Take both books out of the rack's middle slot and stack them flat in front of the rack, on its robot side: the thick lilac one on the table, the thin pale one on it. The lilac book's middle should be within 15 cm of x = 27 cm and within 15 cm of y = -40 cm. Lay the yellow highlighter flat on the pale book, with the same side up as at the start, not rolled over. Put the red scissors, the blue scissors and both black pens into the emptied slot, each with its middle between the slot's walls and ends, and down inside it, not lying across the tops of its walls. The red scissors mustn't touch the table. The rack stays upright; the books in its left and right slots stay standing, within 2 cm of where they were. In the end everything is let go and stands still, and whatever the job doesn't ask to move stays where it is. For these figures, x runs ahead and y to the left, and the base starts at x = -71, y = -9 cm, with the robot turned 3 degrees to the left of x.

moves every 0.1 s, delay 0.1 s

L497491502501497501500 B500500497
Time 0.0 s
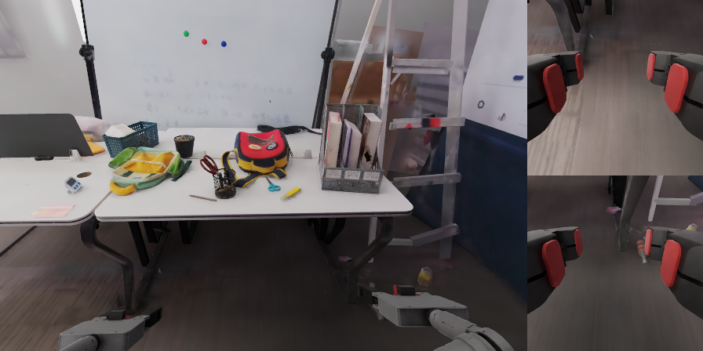C528 R606687394500564577600501499106e614634244 L393711390495567574600505501106e394636239 E500528

R504503498 L494477508503494502500
R504503498 L490461511506490504500
R503502498 L487448513508487506500
R502501499 L483439513509485507500
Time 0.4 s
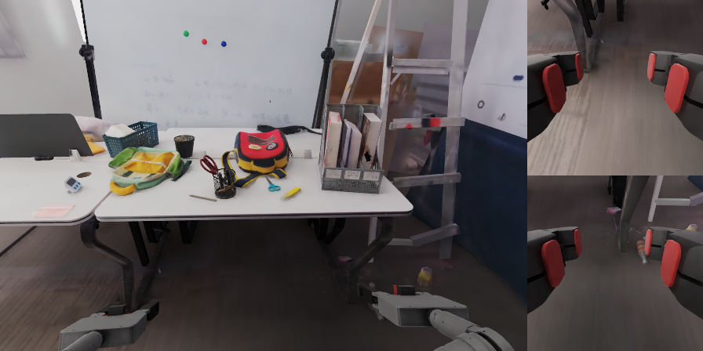C528 R606686395500564577600501499106e614634243 L390702391484564575599510512106e404636239 E500528

L482431512509484508500e529496514
L484429511509485507500e514497519
L485428511510487507500
L483429511510489507500
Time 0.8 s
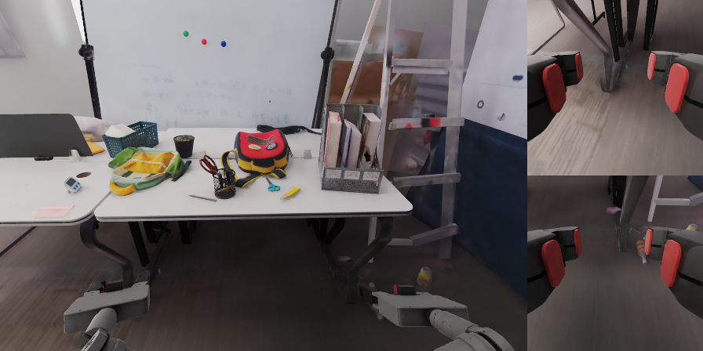C528 R606686395500564577600501499106e614634243 L383674396460550577592518535106e416635245 E500528

L485430512510490505500e500495526
L485430514510492504500e490496531
L485430516510493503500
L486431519510495502500
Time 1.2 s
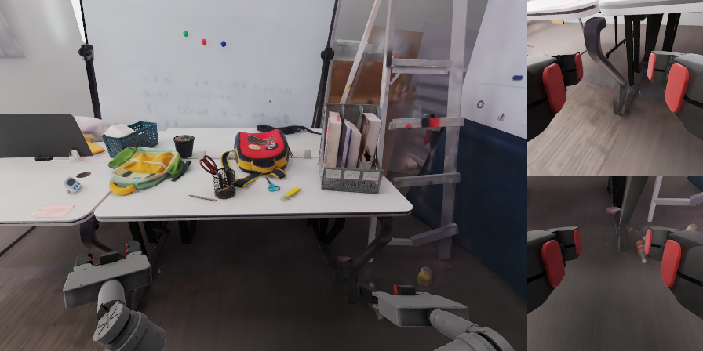C528 R606687395501564577600500499106e614634243 L377645401446536576584519550106e418632256 E500528

L487432521510496501500e485489537
L487434525510497500500e477487541
L486434529511498499500
L488436532510499499500
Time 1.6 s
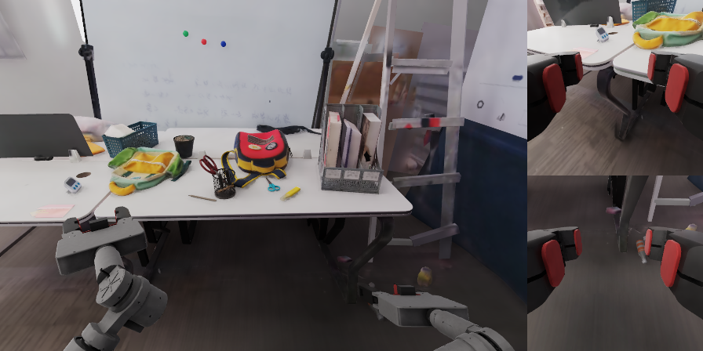C528 R606687394501564577600500499106e614634243 L371617410441524577581513558106e414627271 E500528

L488438533509500498500e480477540
L488439536509501498500e474473540
L487438538509501499500
L488446536507501500500
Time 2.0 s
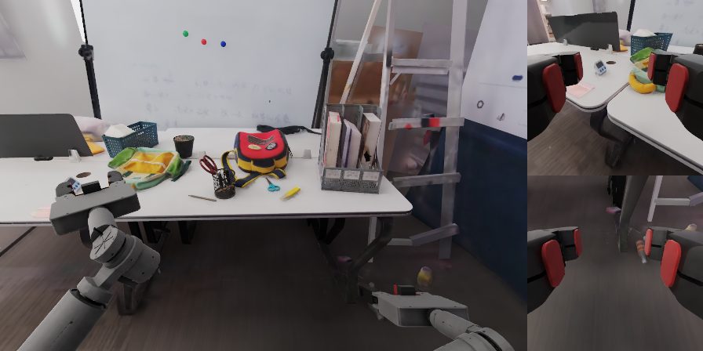C528 R606687394501564577600500499106e614634243 L365593424441514579580505559106e407618286 E500528

L490451534506502501500
L493462525504502500500e485477520
L496474517503501500500e487482515
L498486508
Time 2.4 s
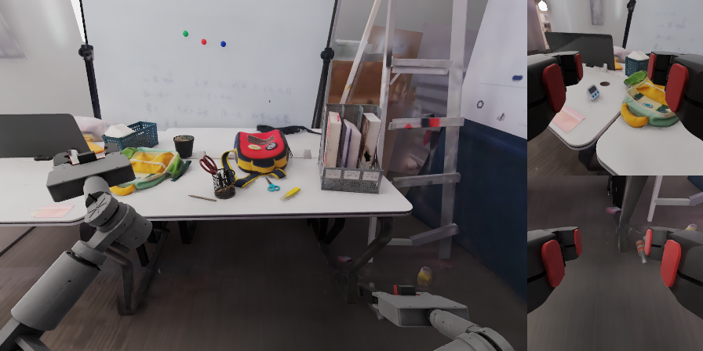C528 R606687394501564577600500499106e614634243 L361575436442508581581501558106e403608296 E500528

L500494503
L501498501
L500498501
L501497501
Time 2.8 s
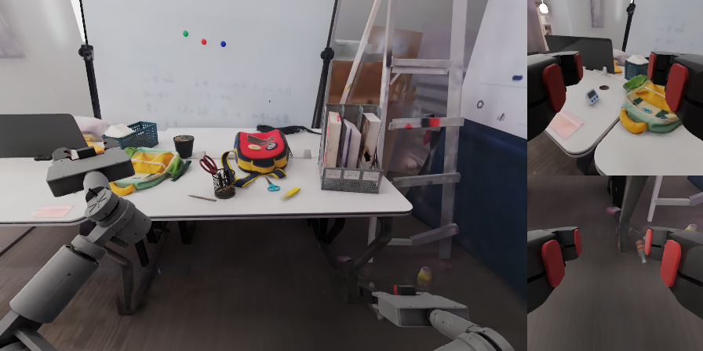C528 R606687394501564577600500499106e614634243 L361573438442507581581501558106e402606298 E500528

L501497501
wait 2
B501496494
B501492489
B501489484
B502486480
B502485478
B503485478
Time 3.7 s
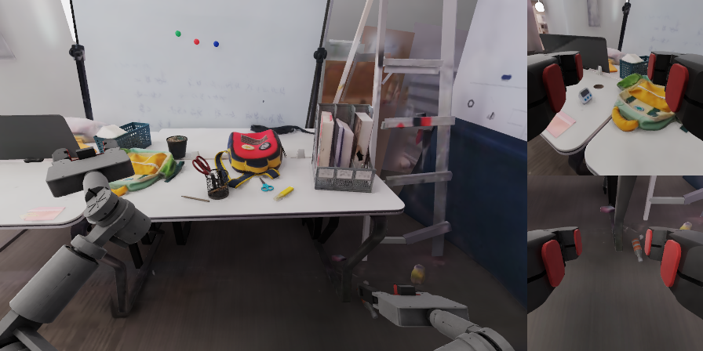C528 R605691396501564577600500499106e613639245 L360578439442507581581501558106e400610299 E500528

B503485477
B503485477
B502486477
B502485477
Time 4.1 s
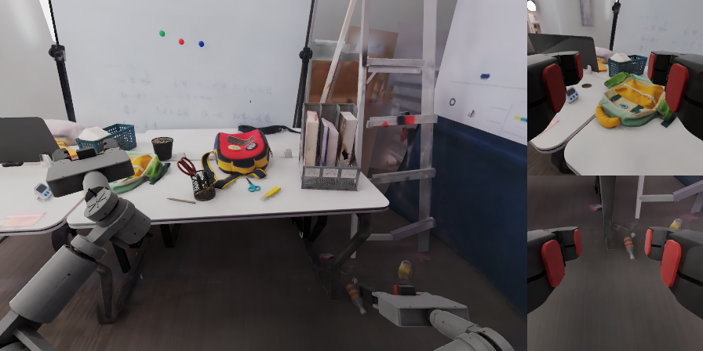C529 R606694396500564577600500499106e614641245 L360580439442507581581501558106e401613299 E500528

B502486477
B503485477
B503485477
B503485477
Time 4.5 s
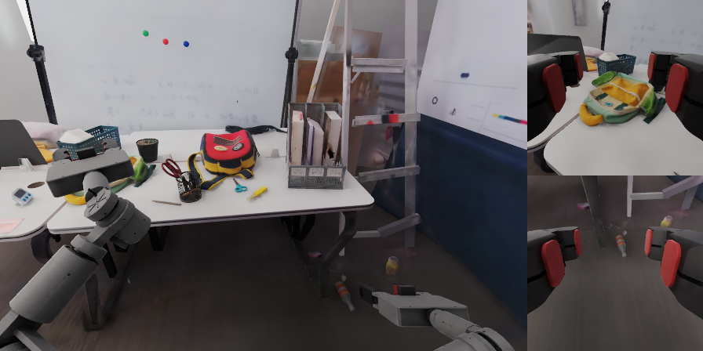C528 R604693395500564577600500499106e612640244 L359579438442507581581501558106e400612299 E500528

B503485477
B503485477
B503485477
B502485477
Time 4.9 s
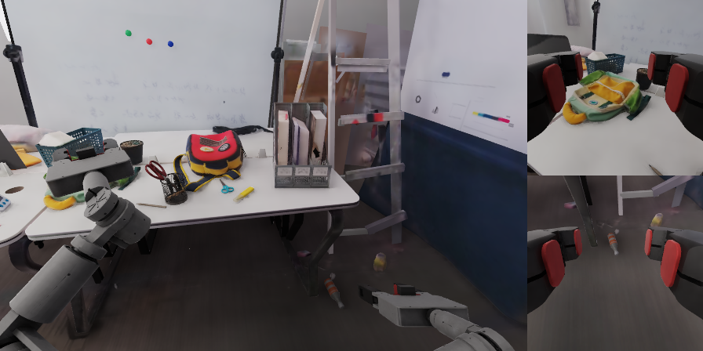C527 R602690398501564577600500498106e609638247 L357577442442507581582501558106e397609302 E500528

B502486477
B502486477
B502486477
B502485477
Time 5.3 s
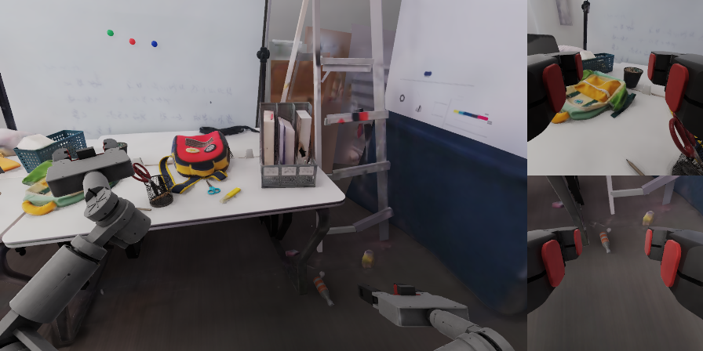C528 R603689399501564577600500499106e612637248 L358576442442507581581501558106e399608302 E500528

B502485477
B502485477
B502485477
B501485477
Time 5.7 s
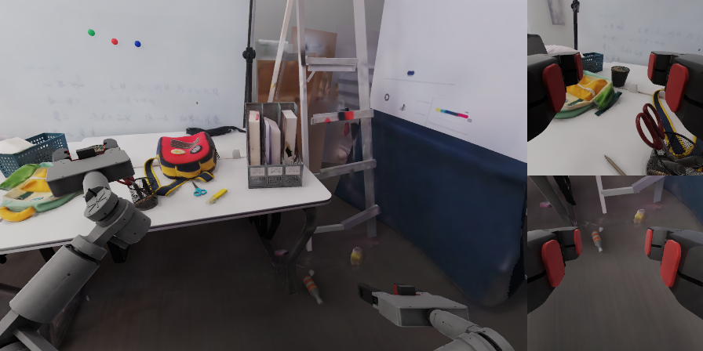C528 R601691396500564577600500499106e610639245 L356578438442507581581501558106e397611299 E500528

B501485477
B501485477
B501485477
B501485478
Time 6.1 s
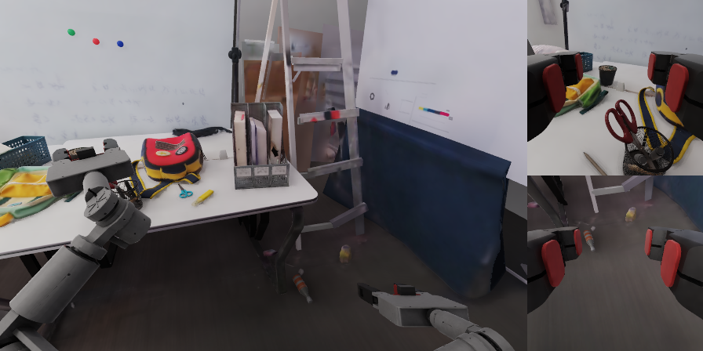C528 R605689397501564577600500499106e613636246 L360575441442507581582501558106e400608301 E500528

B501485477
B501485477
B501485477
B500485477
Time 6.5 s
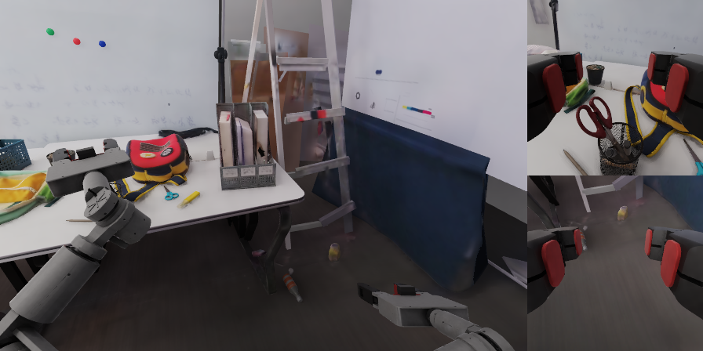C528 R605691398500564577600500500106e614639247 L359578439441507581581501559106e401610300 E500528

B500485477
B500485477
B501485477
B501485477
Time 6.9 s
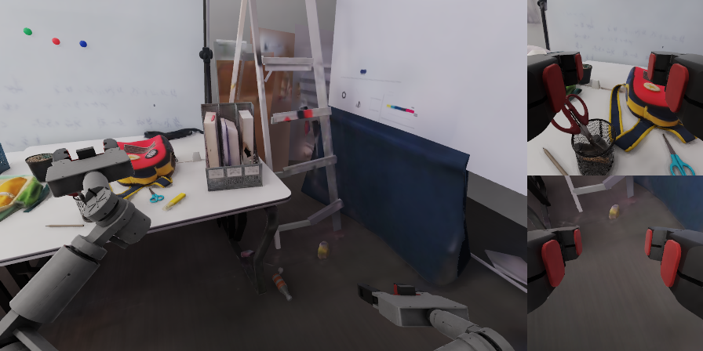C527 R604687401500564577600500500106e614635250 L359574441441507581581501559106e401607302 E500528

B501485477
B501485477
B501485477
B501485477
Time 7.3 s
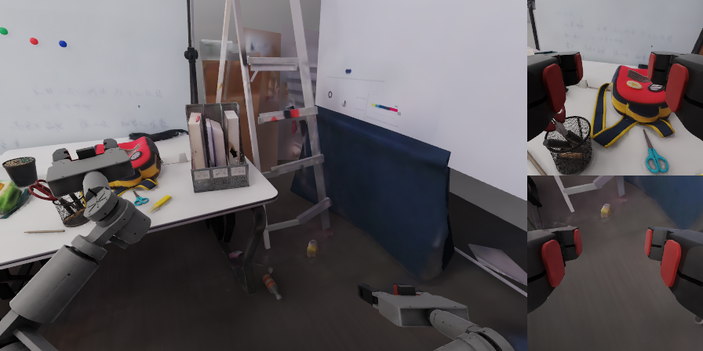C527 R604689397501564577600500498106e612636246 L359575442442507581582501558106e399608302 E500528

B501485477
B501485477
B501485477
B501485477
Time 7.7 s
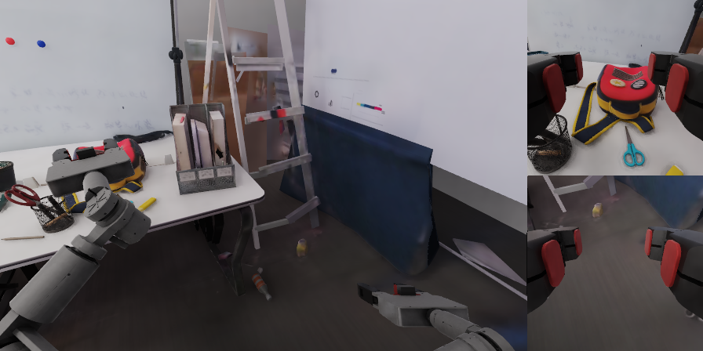C528 R603691397501564577600500499106e611638246 L358577441442507581582501558106e398610301 E500528

B501485477
B501485477
B501485477
B501485477
